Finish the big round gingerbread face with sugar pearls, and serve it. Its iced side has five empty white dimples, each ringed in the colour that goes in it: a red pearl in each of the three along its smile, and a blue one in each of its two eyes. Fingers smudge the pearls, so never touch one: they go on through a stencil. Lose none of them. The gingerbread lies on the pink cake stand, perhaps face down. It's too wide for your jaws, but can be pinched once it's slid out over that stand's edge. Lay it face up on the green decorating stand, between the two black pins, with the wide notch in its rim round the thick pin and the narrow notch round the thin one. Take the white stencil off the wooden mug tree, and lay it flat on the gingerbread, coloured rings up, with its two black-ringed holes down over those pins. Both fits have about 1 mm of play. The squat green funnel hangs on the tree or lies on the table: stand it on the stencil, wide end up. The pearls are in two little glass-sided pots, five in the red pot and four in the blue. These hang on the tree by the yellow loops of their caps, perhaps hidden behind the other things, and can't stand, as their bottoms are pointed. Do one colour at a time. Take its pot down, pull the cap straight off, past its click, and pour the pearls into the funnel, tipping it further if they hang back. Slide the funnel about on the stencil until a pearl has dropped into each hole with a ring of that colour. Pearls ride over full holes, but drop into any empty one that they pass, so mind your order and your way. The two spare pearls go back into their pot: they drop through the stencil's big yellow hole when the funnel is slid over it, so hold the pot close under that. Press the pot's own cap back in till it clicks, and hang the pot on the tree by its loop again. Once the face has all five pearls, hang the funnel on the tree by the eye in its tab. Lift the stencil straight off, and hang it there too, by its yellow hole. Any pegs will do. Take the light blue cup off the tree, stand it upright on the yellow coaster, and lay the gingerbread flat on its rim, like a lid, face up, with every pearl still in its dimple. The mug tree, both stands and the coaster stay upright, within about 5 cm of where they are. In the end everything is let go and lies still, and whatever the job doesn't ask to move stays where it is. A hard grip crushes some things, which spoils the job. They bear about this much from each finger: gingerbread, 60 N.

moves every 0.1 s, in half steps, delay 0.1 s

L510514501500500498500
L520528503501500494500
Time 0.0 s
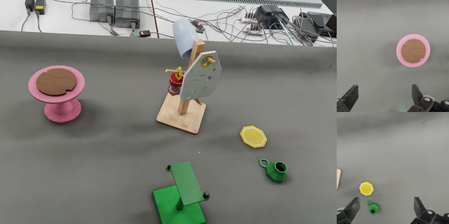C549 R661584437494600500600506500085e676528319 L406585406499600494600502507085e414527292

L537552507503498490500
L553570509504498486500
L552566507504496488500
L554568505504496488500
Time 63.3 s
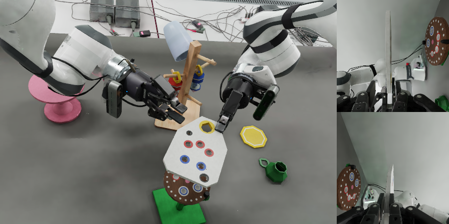C549 R548628349453504412498400497009e635548339 L528628359579499439500600499034e430548324

R502496498
R502496498 L507504491
R502496498 L514506482502498498500
R502498498 L519506478
L523508477
L525508479
L527508481
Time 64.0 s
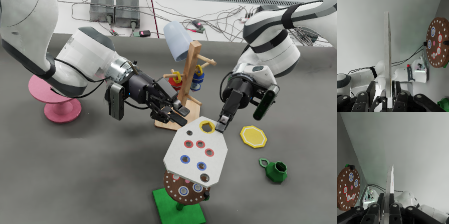C549 R549627349454503411498400497009e635548339 L530628357578499438501600499034e431548324

L520508486502494500500
L520506488502494502500
L520506488500492502500
L517506490500492502500
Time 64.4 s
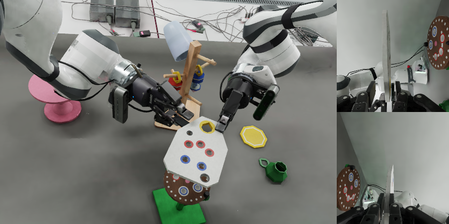C549 R549627349454503411498400497009e635548339 L532628355578499437502600500034e432548324

L513506492500492502500
L511506493502494502500
L509504495502494502500
L511504495502494502500
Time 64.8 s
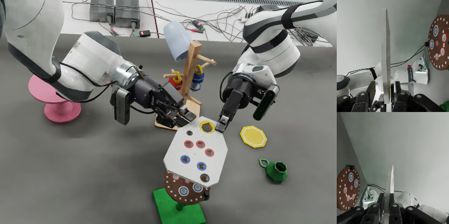C549 R549627349454503411498400497009e635548339 L533628354578498437502600499034e432548324

L511504495502494502500
L509502493502494502500
L507500493
L505500493
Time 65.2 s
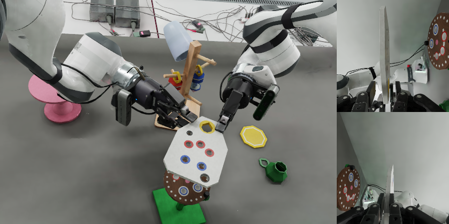C549 R549627349454503411498400497009e635548339 L534629354578498438502600500034e433548324

L505500493
L505500495
L505498495
L505498495
L505498493
L503498492
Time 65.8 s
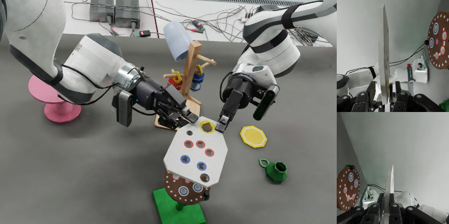C549 R549627349454503411498400497009e635548339 L535629354579498439502600499034e433548324

L501496492
L501494494
L501492494502498502466
L499492494502498502466
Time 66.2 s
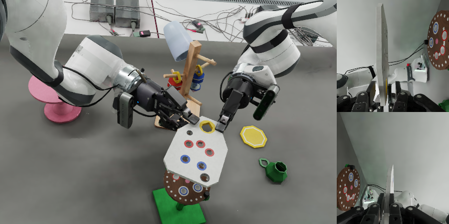C549 R549627349454503411498400497009e635548339 L536629353580499439501600500033e433547323

L499494496500500502468
L498498498500500500483
L498502498500500500491
L498502498500500500491
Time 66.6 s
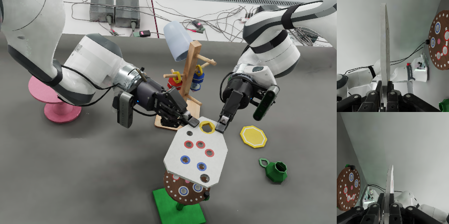C549 R549628349454503411498400497009e635548340 L536628353580499440501600500009e433546322

L498502498500500500491
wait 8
R500498500500500500525
R500498500500500500525
R500498500500500500525
R500500502500500500516
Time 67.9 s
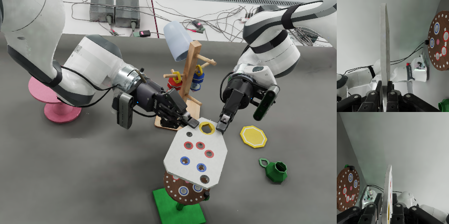C549 R549627349454503411499400498024e635548340 L535629352580499440501600500009e433546322

L501492504
R498506500 L503490506
R498506500 L503490506
R498506500 L503490506
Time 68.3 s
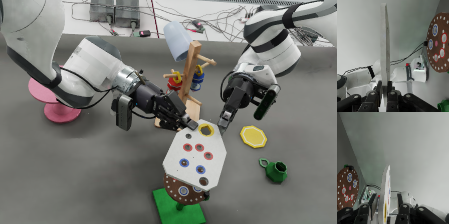C549 R549627349454502411499400498033e635547339 L535630352580500440501600500009e433546322

R498506500 L501492506
R498506500 L501496504
R498506500
R498506500
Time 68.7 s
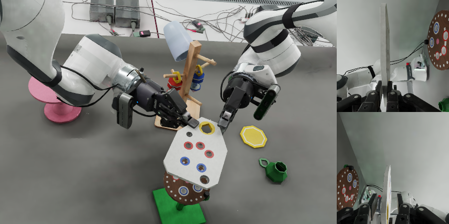C549 R549627349454502411499400498033e635547340 L535629353580500440501600502009e433546322

R498506500
R498506500
R498506500
R498506500
R506504513
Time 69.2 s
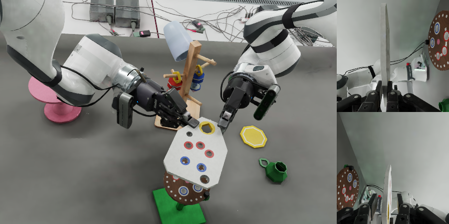C549 R549627349454502411499400498033e635548340 L535629353580500440501600501009e433546322

R513502528
R520500545
R529498558
R541498570
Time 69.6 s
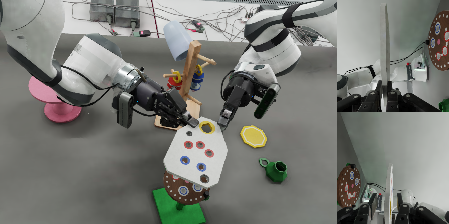C549 R550627352452503412499400498033e635548341 L535628353580500440501600500009e433546322

R550498577
R549498573
R544498566500494498500
R531500542500494498500 L494510499498492500491
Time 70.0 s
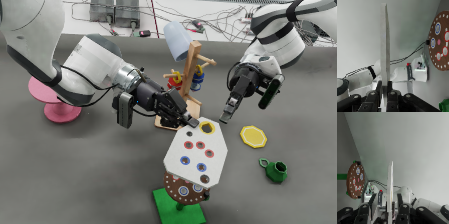C549 R554627361451502413499400498033e636550345 L535628353580499440501600500009e433546322

R519500523500492498500 L486518496498482500491
R511498506500492498500 L473536490498464500491
R510498499500492498500 L464548485500446500491
R510498499500492498500 L447564473504432501491
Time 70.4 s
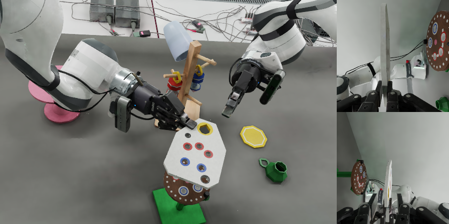C549 R557627367451502413500400497033e636552348 L535632353584498446501600498009e432546321

R510496499500494498500 L430568463505424505491
R508498501 L427554458505422507491
R506498501 L429540458505424509491
R506500503 L442530462507438511491
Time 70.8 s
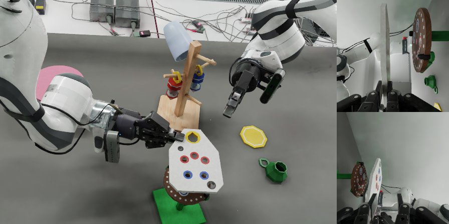C549 R558627366453503412500400497033e636553348 L529643352598495479504600496009e430542317

L452528467507450511491
L465532477507468511491
L472538484507480509491
L479528491507488507491
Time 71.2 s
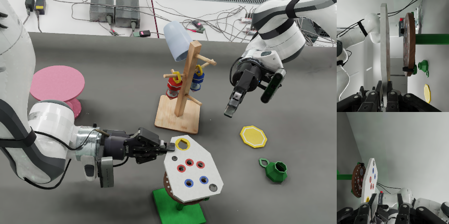C549 R558627367454503411499400497033e636553348 L524648348600497501503600497009e429538313

L482520496505492507491
L484516498505492505491
L486514498503492504491
L486514496503492504491
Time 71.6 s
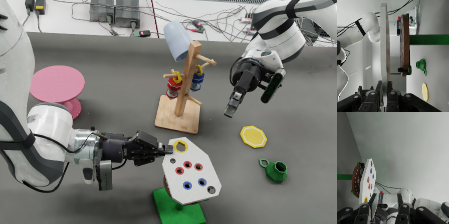C549 R558627367454503411499400497033e636553348 L524649348600498502502600498009e429538313

L486514496503492504491
L489512494503494504491
L493506493
L497502496
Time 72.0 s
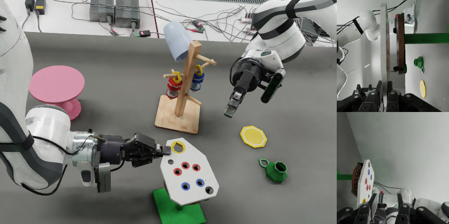C549 R558627367454503411499400497033e636553348 L522651348600499504501600499009e429539313

hold
L500496500
L500494500
L500496500
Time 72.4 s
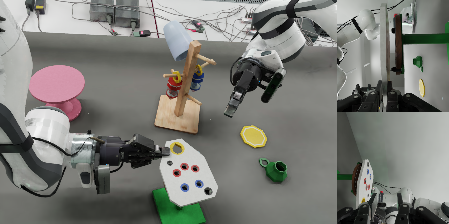C549 R558627367454503411499400497033e636553348 L522652347600500505501600499009e429538313

L500496500
L500496500
L500496500
L500496500
L500496500
L500496500
L500496500
L500496500
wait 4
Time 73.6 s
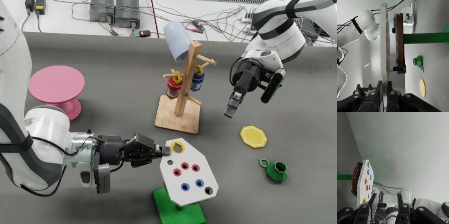C549 R558627367454503411499400497033e636553348 L522651347600500505500600500009e429538312

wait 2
L500502498
hold
L500504500
hold
L500504502
L500506502
L500506502
L500508502
L500508502
L502510502
L502510502
L502510502
L502512502
L502512502
L502514502
L502514502
L502514502
L501514504
L501512504
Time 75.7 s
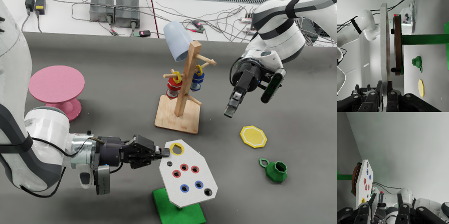C549 R558627367454503411499400497033e636553348 L522652347600500505500600499009e429538313

L501512504
L501512504
L501512506
L503510506
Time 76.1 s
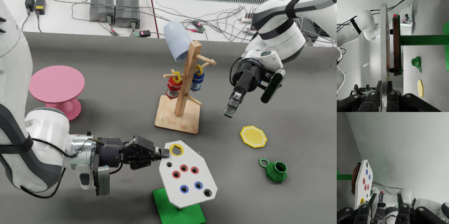C549 R558627367454503411499400497033e636553348 L522653347600500506500600499009e429539314

L503508504
L502508500
L500506498
hold
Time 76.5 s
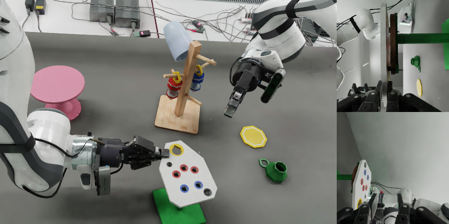C549 R558627367454503411499400497033e636553348 L522654348600500506500600498009e429540315

L500502498
L500502498
L500504498
L500504498
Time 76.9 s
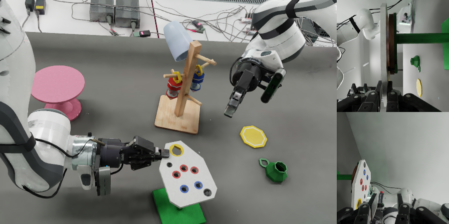C549 R558627367454503411499400497033e636553348 L522655348600500506500600499009e429540316

hold
hold
hold
hold
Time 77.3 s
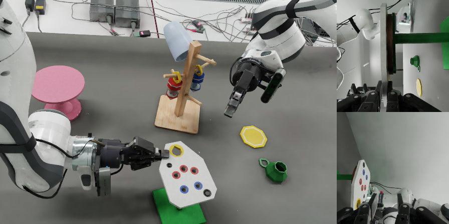C549 R558627367454503411499400497033e636553348 L522655348600500506500600499009e429541316

hold
hold
hold
hold
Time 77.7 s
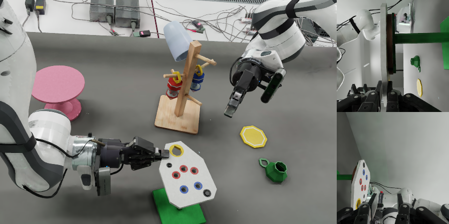C549 R558627367454503411499400497033e636553348 L522655348600500505500600500009e429541316

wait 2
R508508499505494505500
R518516498513486510500
R541530495526474518500
R561546494539460527500
R577560494546450532500
R583566497550446535500
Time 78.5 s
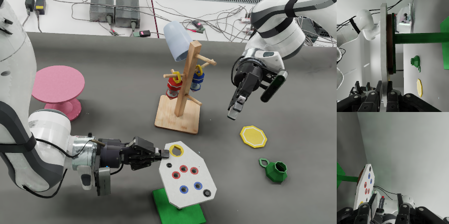C549 R563630366461510408508401486033e636553348 L522655348600500505500600500009e429541317

R583570499550444537500 L500500498500500500525
R583572499552442537500 L500500498500500500525
R585572499552442537507 L500500498500500500525
R585566499552442537507 L500502500500500502514
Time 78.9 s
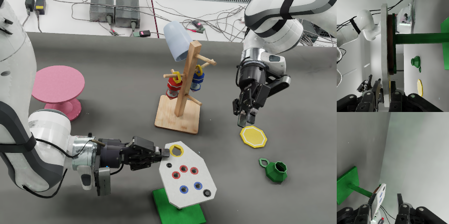C549 R573638365479526406527409469033e635553348 L522655348600499505501600500019e429541317

R587560497551442539516
R592556494551442539510
R596554488549444539518 L486502500
R601552487549444539510 L472502498
